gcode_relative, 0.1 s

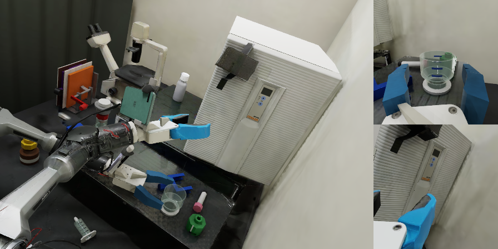R 355 -401 425, 86 -50 9, -50 -80 33, 60. L 300 -406 199, 17 -99 0, -99 -17 2, 90. Camera -253 -536 786, 83 21 -51, 40 -87 29

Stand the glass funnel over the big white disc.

T1 G91 G1 X0.0 Y0.0 Z0.0 A0.0 B0.0 C0.0 S60.7
T2 G91 G1 X0.6 Y-5.5 Z0.2 A0.0 B0.0 C0.0 S90.2
